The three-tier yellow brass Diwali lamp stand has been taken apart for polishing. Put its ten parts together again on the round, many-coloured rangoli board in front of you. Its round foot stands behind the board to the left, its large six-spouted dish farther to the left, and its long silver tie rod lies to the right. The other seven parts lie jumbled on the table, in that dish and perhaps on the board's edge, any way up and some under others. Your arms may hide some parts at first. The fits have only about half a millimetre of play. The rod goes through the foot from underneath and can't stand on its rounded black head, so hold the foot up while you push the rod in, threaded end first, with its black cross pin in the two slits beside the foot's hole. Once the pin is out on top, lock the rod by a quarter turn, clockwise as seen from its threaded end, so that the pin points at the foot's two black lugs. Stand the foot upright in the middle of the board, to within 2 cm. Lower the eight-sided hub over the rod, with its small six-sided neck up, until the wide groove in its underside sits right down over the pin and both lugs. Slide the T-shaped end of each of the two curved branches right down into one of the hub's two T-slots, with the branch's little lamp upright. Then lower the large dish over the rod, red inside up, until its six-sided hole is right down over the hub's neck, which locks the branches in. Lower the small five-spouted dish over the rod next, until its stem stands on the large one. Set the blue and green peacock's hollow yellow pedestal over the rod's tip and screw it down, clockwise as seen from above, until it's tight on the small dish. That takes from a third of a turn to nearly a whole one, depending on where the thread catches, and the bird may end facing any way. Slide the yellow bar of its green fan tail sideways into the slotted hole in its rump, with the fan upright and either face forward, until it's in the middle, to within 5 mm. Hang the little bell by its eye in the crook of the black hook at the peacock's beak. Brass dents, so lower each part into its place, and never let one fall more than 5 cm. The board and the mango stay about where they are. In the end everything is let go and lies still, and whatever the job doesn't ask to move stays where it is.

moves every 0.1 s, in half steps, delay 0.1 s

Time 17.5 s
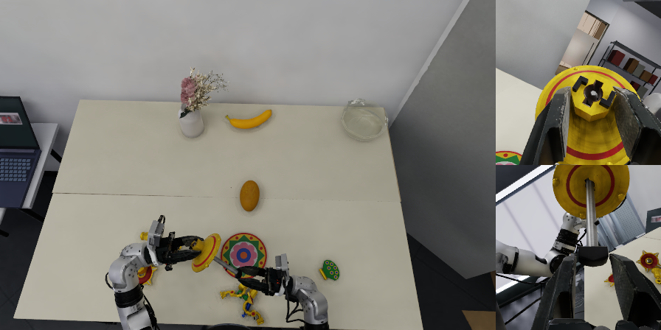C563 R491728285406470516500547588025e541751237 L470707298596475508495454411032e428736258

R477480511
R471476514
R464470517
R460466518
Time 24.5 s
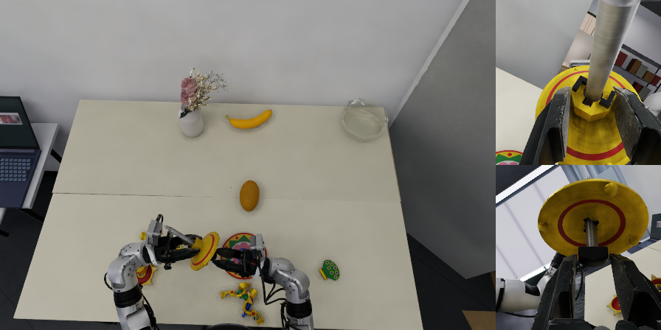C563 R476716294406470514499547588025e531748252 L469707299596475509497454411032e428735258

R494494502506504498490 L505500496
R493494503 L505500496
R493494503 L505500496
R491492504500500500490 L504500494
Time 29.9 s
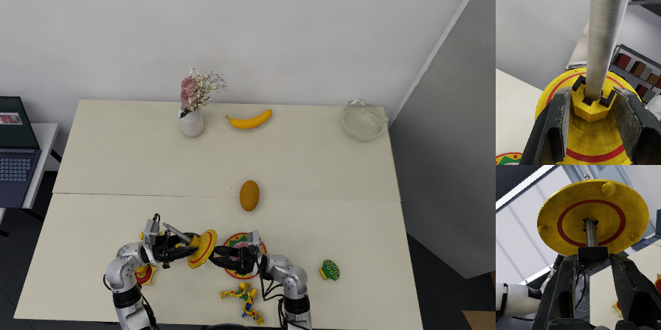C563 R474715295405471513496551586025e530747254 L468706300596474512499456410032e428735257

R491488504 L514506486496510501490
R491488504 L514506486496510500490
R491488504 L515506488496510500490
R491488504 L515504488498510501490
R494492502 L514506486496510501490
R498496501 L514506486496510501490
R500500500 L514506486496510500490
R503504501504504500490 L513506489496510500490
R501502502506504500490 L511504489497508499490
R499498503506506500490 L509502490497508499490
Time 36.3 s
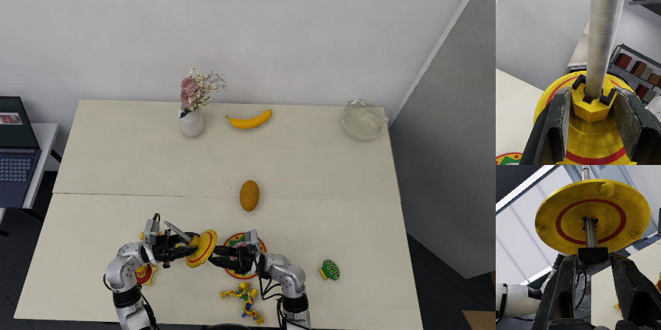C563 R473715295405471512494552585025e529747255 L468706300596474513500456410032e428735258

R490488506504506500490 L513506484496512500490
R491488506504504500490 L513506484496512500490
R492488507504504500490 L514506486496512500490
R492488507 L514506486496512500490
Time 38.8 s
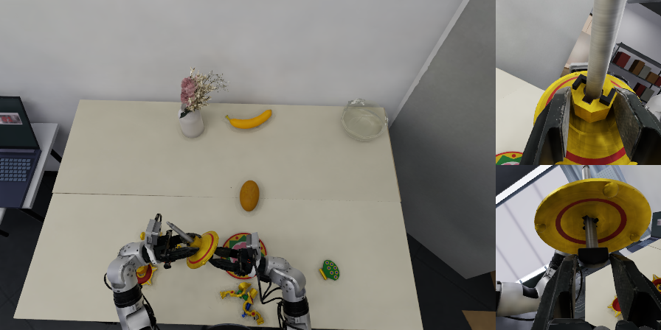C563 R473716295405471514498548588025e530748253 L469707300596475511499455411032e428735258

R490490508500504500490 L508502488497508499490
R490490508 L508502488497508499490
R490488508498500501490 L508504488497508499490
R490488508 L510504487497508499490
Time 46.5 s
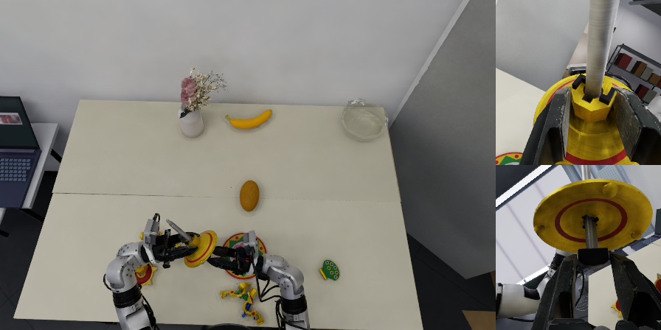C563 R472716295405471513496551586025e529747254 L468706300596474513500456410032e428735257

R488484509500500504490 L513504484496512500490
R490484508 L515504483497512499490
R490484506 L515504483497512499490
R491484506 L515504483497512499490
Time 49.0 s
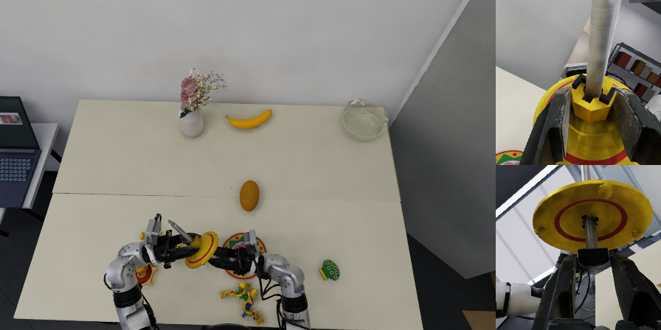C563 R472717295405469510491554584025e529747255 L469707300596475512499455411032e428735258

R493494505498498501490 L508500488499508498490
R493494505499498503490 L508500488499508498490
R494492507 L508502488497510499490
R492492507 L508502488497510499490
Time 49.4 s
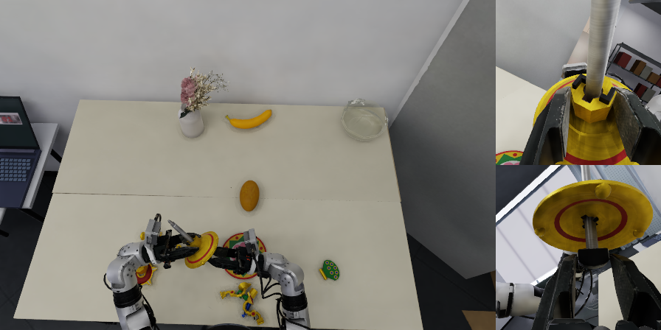C563 R472716295405469508489555583025e529747255 L469707300596475512500455411032e428735258

R490490508502504499490 L510502487497510499490
R490488508504506499490 L509500486499508498490
R490488508504506499490 L509500486499508498490
R490486508506508498490 L510500487497510499490
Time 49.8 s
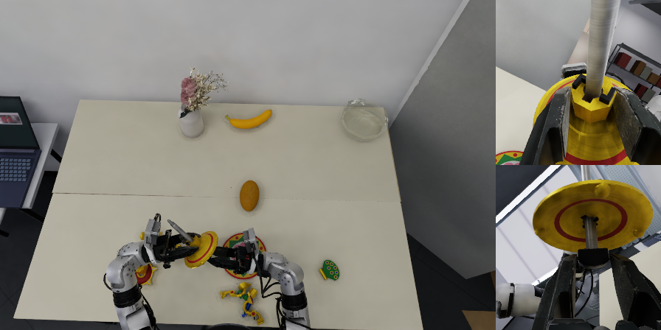C563 R472716295405469508489555583025e529747255 L468707300596475512500455411032e428735258

R490488508506508498490 L512502487497510499490
R488486509506508498490 L512504487497510499490
R488486509506508500490 L513504484497510499490
R488484509506508500490 L513504484497512499490
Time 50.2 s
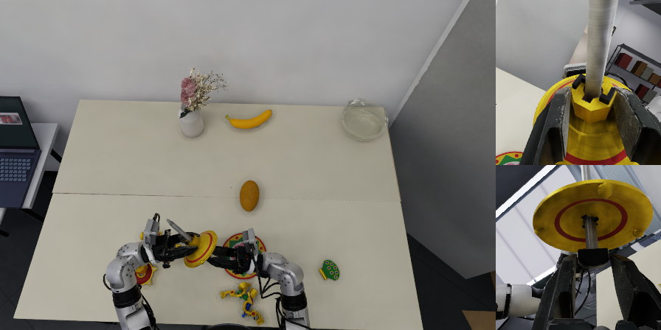C563 R471716295405470509491554583025e529747256 L468706300596475513500456410032e428735257

R488486509506506500490 L513504484497512499490
R491486510504506500490 L516506485496512500490
R490488508504506500490 L516506485496512500490
R490488508504506500490 L516506485496512500490
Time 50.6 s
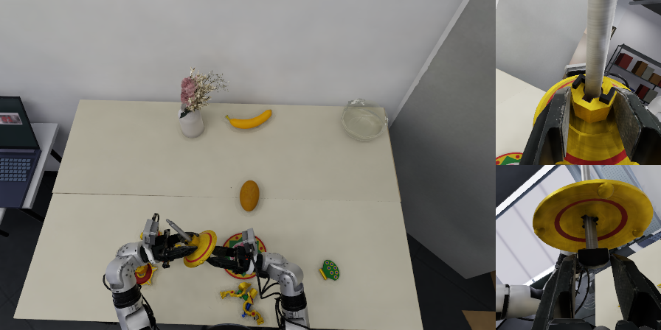C563 R471716295405471510492554584025e529747255 L468706300596474513500456410032e428735257

R490488508504506500490 L516506485496512500490
R490488508504506500490 L515506483496512500490
R490488508504506500490 L516506485496512500490
R490488508504504500490 L516506485496512500490
R490488508 L516506485496512500490
R490488508 L516506485496512500490
R490488508503506501490 L515506483496512500490
R490488508503504501490 L515506483496512500490
R490488508 L516506485496512500490
R490488508504504500490 L516506485496512500490
R490488508504504500490 L516506485494512500490
R498494501502506499490 L516506485496512500490
R506500493500508500490 L516506485496512500490
R512504487497508499490 L515506483496512500490
R516506481496506500490 L511502485497510499490
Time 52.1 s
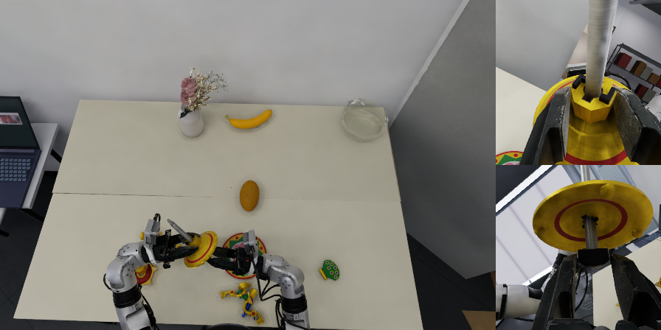C563 R472717294405472512495554584025e529747254 L469707300596475512499455411032e428735258

R511502485493498503490 L508498488499508498490
R504498490490492506490 L504496490501508497490
R502498493487486510490 L502494493
R502498493484482513490 L502494493502504499490
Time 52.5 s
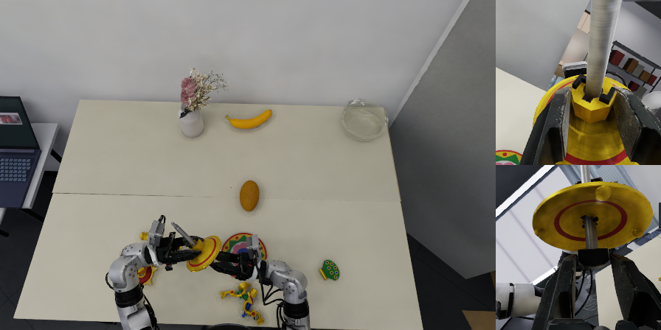C563 R474717292405471513493558581025e529749252 L470707298597475507494453412032e428736258

R502496493482480514490 L502494493502506499490
R501496491480478514490 L502492493502506499490
R501494491479478517490 L502492493504506499490
R501494491479476517490 L501492491504506499490e488490496
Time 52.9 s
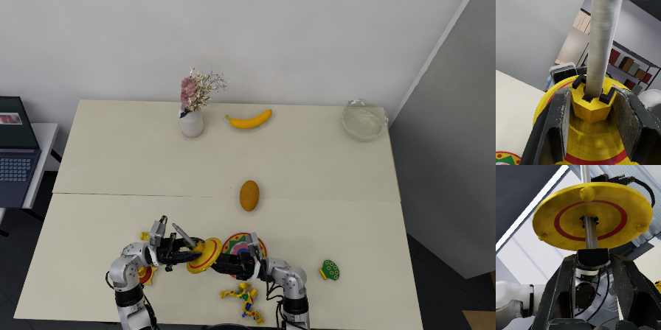C563 R474716291407464505479565573025e529748253 L471707297597474504491454412032e428735258

R503494490477474518490 L501492491504506499490e488490496
R503496490477474518490 L501492491501506497490
R503496490475474518490 L502494493501506497490
R501496491476472520490 L502492493502506499490
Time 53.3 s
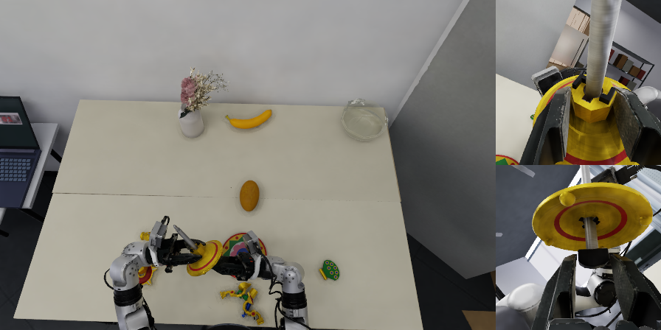C563 R475715289411454497462570560025e528747255 L472706295596474499487455412032e427734258

R500494489474472521490 L501492491502506499490
R500494489474472521490 L501492491502506499490
R502494488474472521490 L500492489502508499490
R502494488477470522490 L501490491504508499490
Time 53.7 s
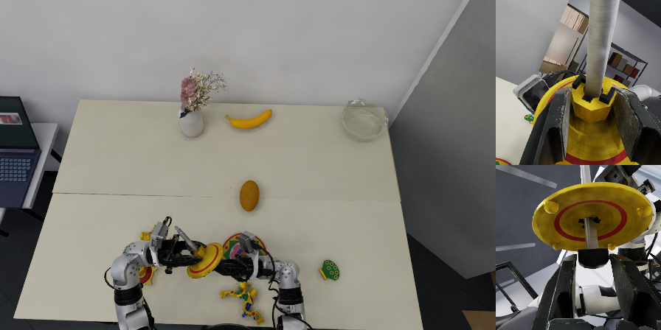C563 R475715287419442491444572542025e527747256 L472705293596473495482455412032e427734258

R501494491477472522490e503492512 L501490491504506499490
R501496491476472520490e502492510 L501492491502506499490e488490496
R500496489477472522490 L501492491502506499490e488488496
R501496491478474520490 L502492493503506497490
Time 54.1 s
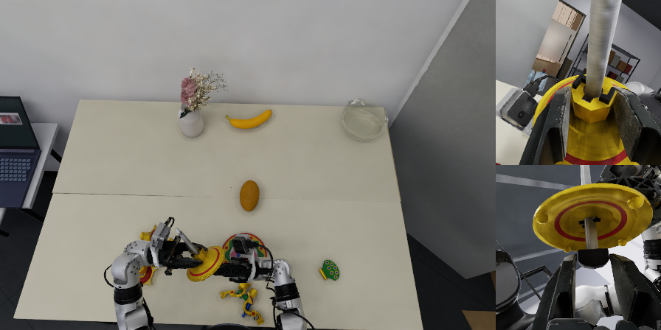C563 R476714285430430486429567521025e526746257 L473704291596473489478456413032e426733258

R501496491480476519490 L502492493503504497490
R499496492480476519490 L500492494504504499490
R499496492481476518490 L500492494504504499490
R500498494483476516490e496492510 L500492494502504499490
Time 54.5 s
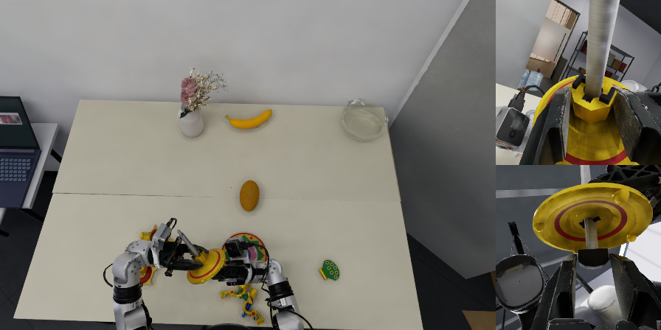C563 R476713284441420486419559501025e524745258 L473703290595471485474457414032e426732258

R500498494484480515490e497492510 L500492494502504499490
R500498494484480515490 L500492496
R500498494485484512490 L500492496504502499490e490488497
R500500494487484511490 L499492496e488488496
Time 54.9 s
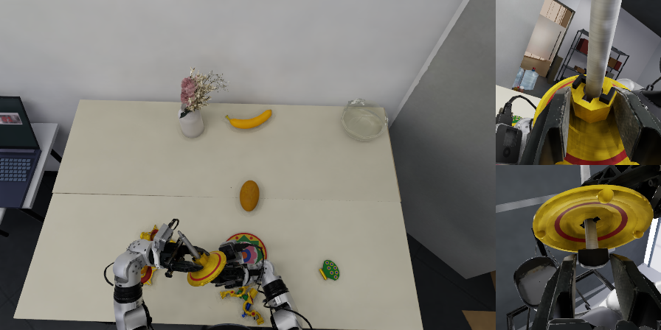C563 R476712282451414487415550486025e523744259 L474703288594471482470457415032e426732258

R499500498491490506490 L498494501
R498504501 L497496503
R498504501 L493494505
R497504499 L493494505
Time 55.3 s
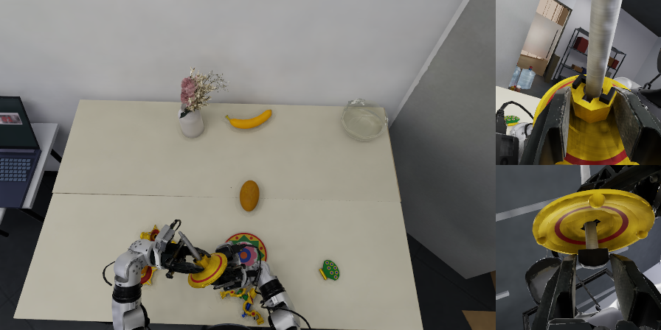C563 R477712282456411489413545479025e522743260 L474703287594471480469457415032e425731258

R497504499 L493494505
R498504501 L495494504
L497496503
hold
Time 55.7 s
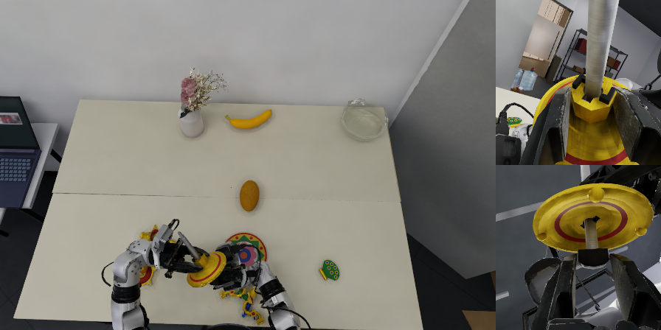C563 R476712282456411488413546479025e522743260 L474702288594471481470458414032e424731258

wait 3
R499498503
R497496503501500502490
R495494504
R495492504
R493492505
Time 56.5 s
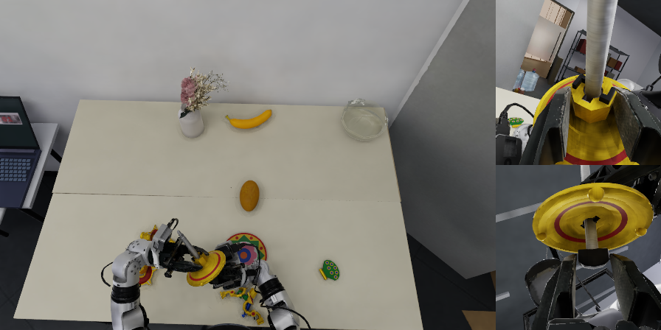C563 R476711282456411488414546479025e521743260 L473702288594471482471459414032e424730258

R493490505
R495492504
R498496501e506492509
R498496501e506492509
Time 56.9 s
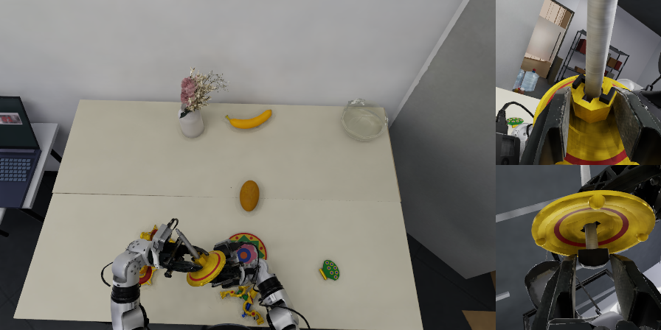C563 R475710283456411488413545479025e521742261 L473702288594471482471459414032e424730258

hold
hold
hold
hold
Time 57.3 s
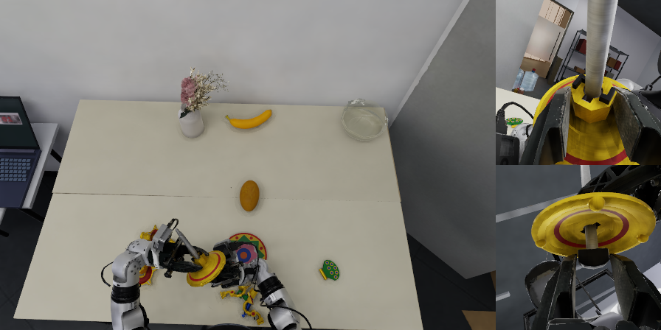C563 R475710283456411488413545479025e521742262 L473702288594471482470459414032e424730258

R495494504
R493488509503500501490
R492486512
R489486511
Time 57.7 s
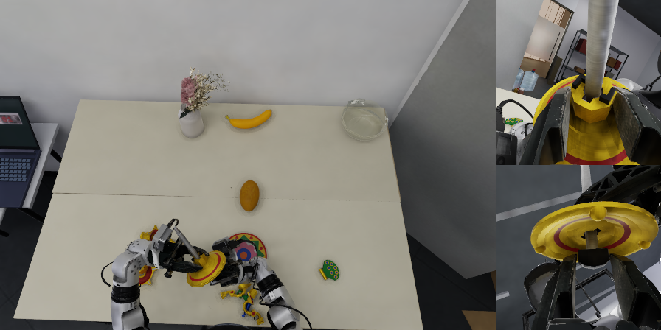C563 R474708284456411487413545479025e521740263 L473702288594471481470459414032e424730258

R489486511
R489484511
R492490507
R497496503
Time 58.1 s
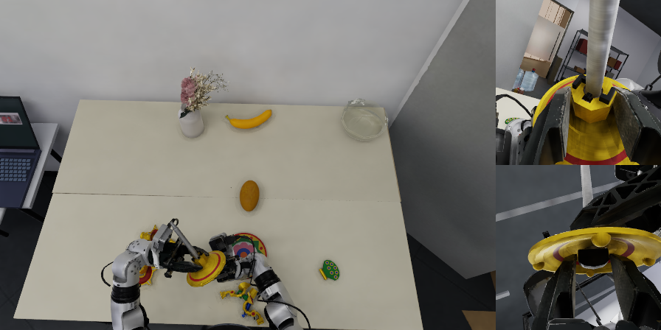C563 R473706286457411487413545479025e519738265 L473702288594471482470459414032e424730258

hold
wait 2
R498498501505506496490
R498498501507512491490
R498498501514522486490
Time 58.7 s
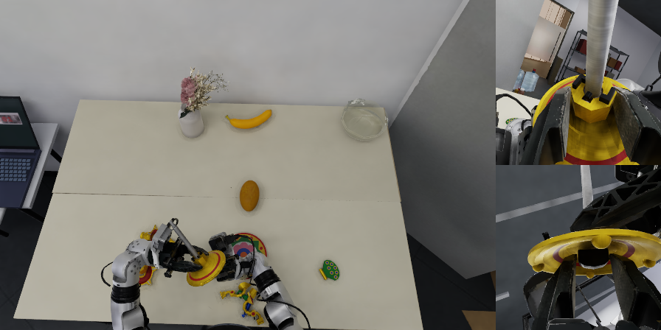C563 R473706286456411488413545479025e519738265 L473702288594471482470459414032e424730258

R498496501519530482490
R498496501522534479490
R499496503523534476490
R498496501523534476490
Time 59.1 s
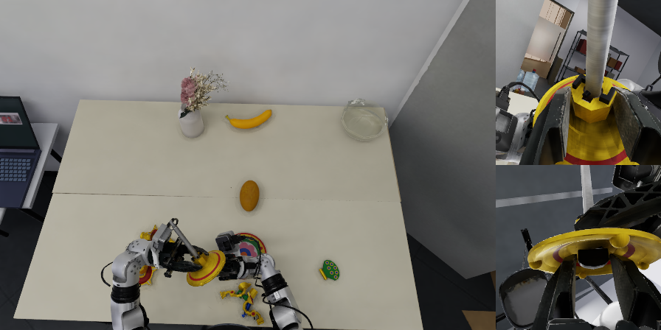C563 R472706286444418487418557499025e523742262 L473702288594471482471459414032e424730258

R498496501523536478490e503522475
R498496501523536478490e496522474
R499498503523536478490
R499498503525536475490
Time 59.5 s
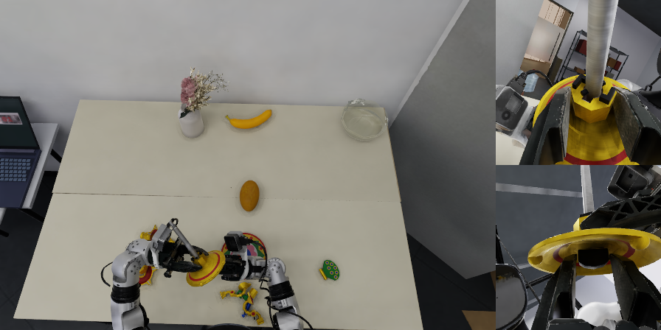C563 R472706286431428490428566521025e525745258 L473702288594470482470459414032e424730258

R499498503525536475490
R498498501525538475490
R498498501523536476490e494512481
R498498501523536476490e491510482
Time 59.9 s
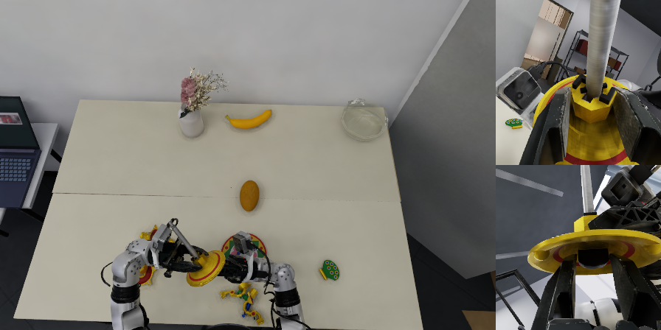C563 R472706286420441496445571544025e526747255 L473702288594470482470460414032e424730258

R498498501523536476490
R498498501523536476490
R498498501523534478490
R498498501523534478490
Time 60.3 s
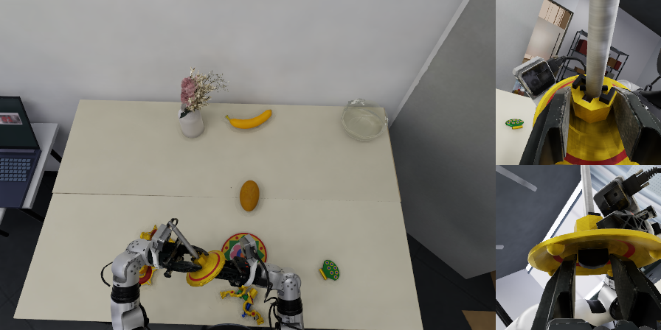C563 R472706286412453506467571562025e525749252 L473702288594470482470460413032e424730258

R498498501523536476490
R498498501523536476490 L502504499
R498498501523536476490 L502504499
R498500501522534479490 L502504499
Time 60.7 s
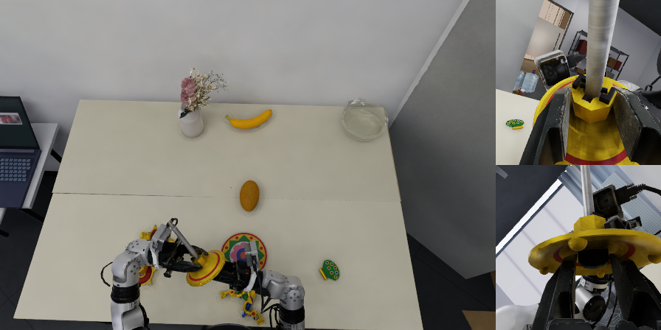C563 R472706286409464519491564576025e526750251 L473702288594470482470460413032e424730258

R498500501520532479490 L502504499
R498500501517526483490 L502504499
R497498499512520487490 L502504499
R498500501506512493490 L502504499
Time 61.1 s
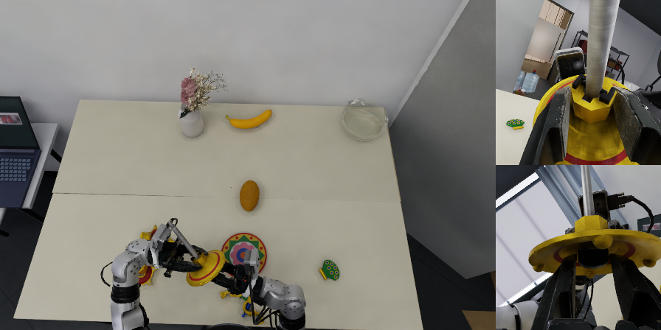C563 R472706286409473531512555583025e526750250 L473701288594470482470460413032e424730258

R498500501503506497490 L503504501
L503506501
L503506501
L503506501
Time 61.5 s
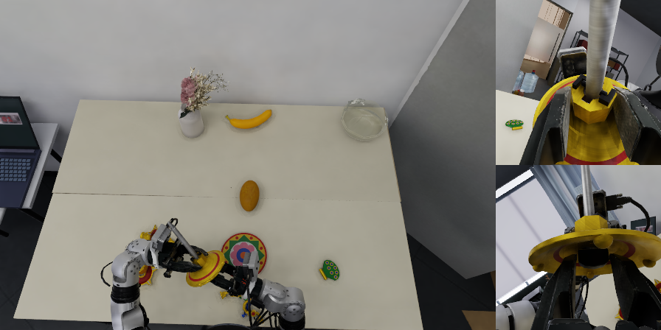C563 R472706286409474534516553583025e526750250 L473701288594470481470460413032e424730258

L503506501
L503506501
L503506501
L503506501
L503506501
L503506501
L503506501
L503506501
R499500503501502502514 L503506501
R499500503501502502510 L503506501
R498500501500500500507 L503504501
R499498496
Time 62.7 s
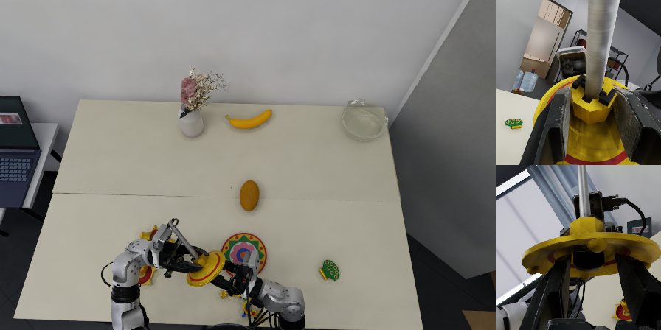C563 R472706287410475536518553583035e526750250 L473702288594470481470460414032e424730258

R499498496
R499496496
R510500494
R523504489
R540510482
R552516479 L496496500
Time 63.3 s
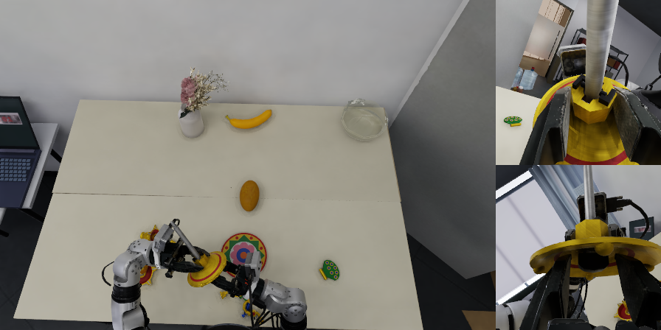C563 R474706286410474535516554583035e528750249 L474703288594471481470458414032e424730258

R562530484504504488500 L496496500
R567536491505506479500 L496496500
R570544502506508467500 L505514507506498504490
R570548509507510463500 L511532513508496510490
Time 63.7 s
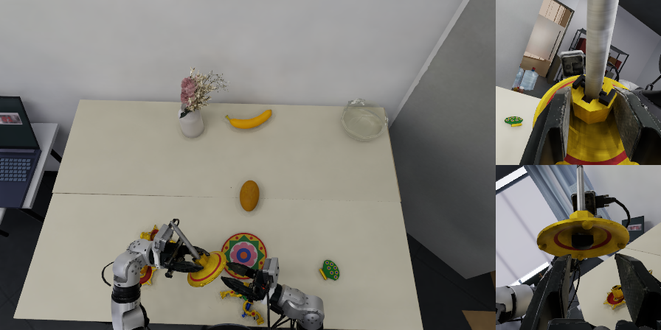C563 R485710284410479537522550583035e537751245 L474703288594471481470459414032e424731258

R550538508502508473500 L511534513506496510490
R548540513500510474500 L517548517510494513490
R554544517502512471500e551480477 L524562523513492516490e500504496
R555546519503512469500e554478474 L527564524514490518490e501504497
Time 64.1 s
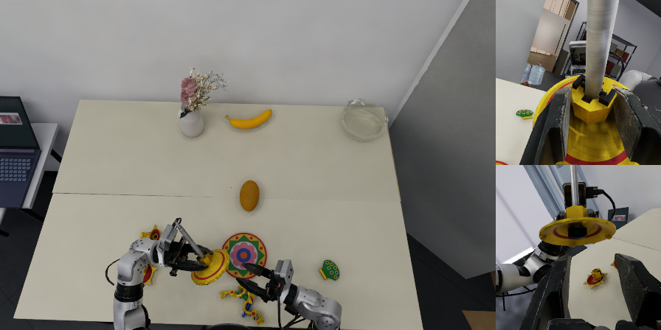C563 R493715285408491539532543585035e545748243 L476709290596478483475462411032e425731258

R555542519502512471505 L527568526514490520490
R557538518503512471505 L528572528516488519490
R561544519503514469500 L529576529517488521490
R563546518502516467500 L529576529518488523490
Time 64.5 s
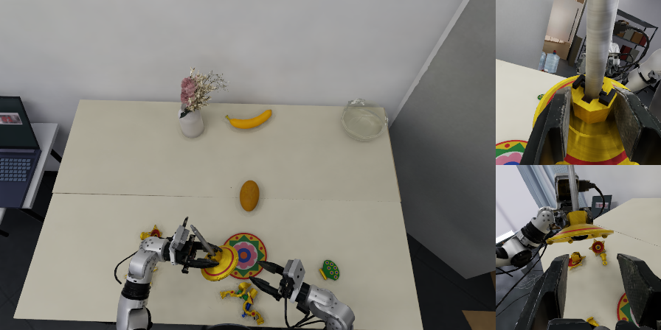C563 R501721287410505543542534584039e553744239 L481721295599491487485467407032e426733258

R564544520502516467500 L531576529518488523490
R564540520503516469500 L531574529518488523490
R564540520503516469500 L529574529520488522490
R566542521503516469500 L529576529520486522490
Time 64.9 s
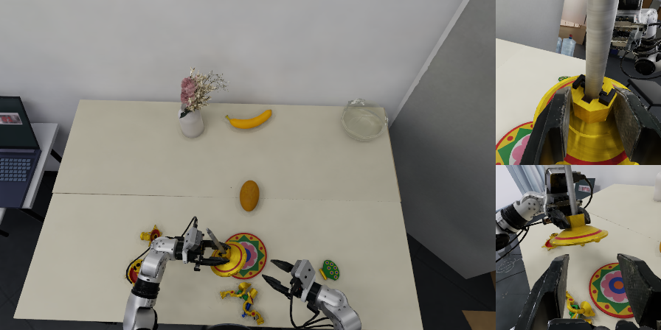C563 R510728290415518549552524582039e558741235 L486734299600505494495475403032e430736258

R566540519505516468500 L529574529520488522490e515508505
R563538518503514469505 L529574529520488522490e517508506
R560536517503514471505 L531574529520488522490
R560534515502514471500 L531566529521488522490
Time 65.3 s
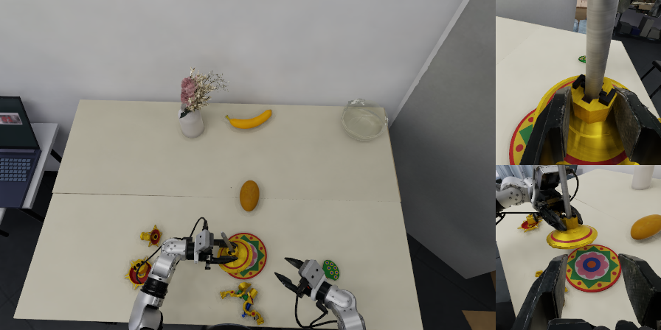C563 R519734292422530555560512579042e562738230 L491747304598518502505484401032e433738259

R555530513501514476500 L528564528521490522490
R548524511500512478500 L526560526518492519490
R540520510502510482500 L525548525517494517490
R530514505499508487500 L517538517514496509490
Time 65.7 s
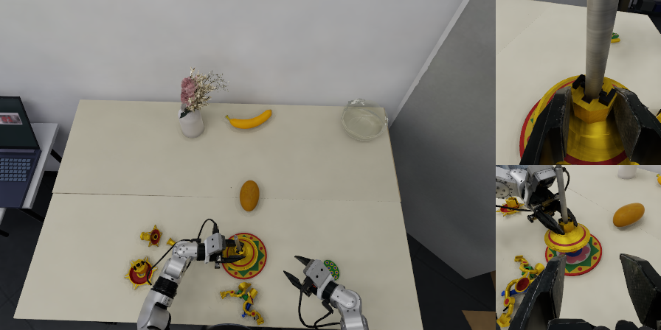C563 R525738294428537559564503577044e563736227 L495760308595529510512493401032e437741260

R523510504499506492500 L511530511511498506490
R518506502497506493500 L509524507508500503490
R518506502497506493500 L509520505507500502490
R518506502495506493500 L509508505506500500490
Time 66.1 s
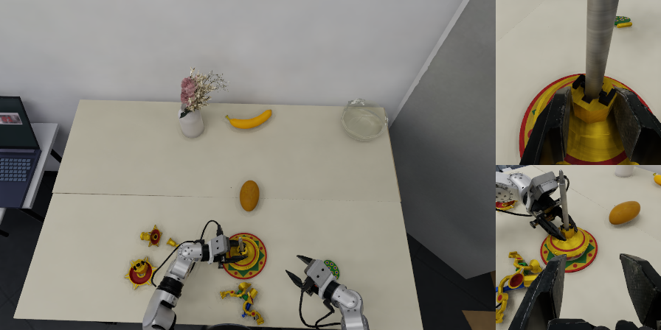C563 R526739295429538559564501577044e563736227 L496766309594533513514497401032e440742260

R518506502498506494500 L508502503506502500490
R515504500499506496500 L508504503506502500490
R512502502 L510506503506502500490
R505500502 L510502503506502500490
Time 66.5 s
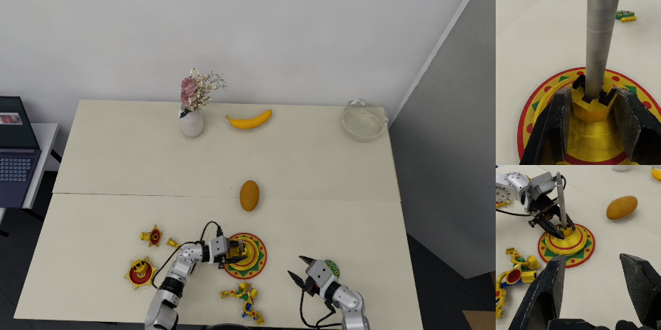C563 R527740294431540560566501575044e564735227 L496769310593533514515498401032e441742260

L509504501
L509506501
L509506501
L508506499
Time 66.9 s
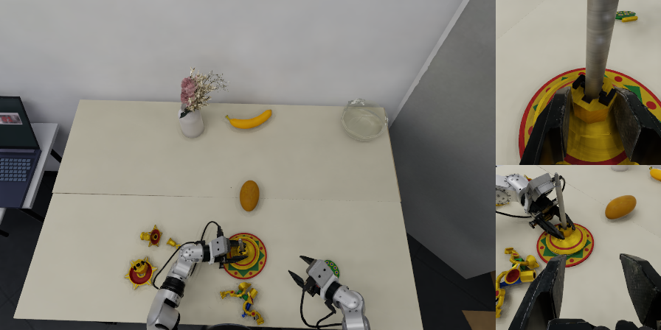C563 R528740294431540560566500575044e564735226 L496769310594531514515500401032e442742261

L507504497
L507504497
L507504495
L507504497
L507504497
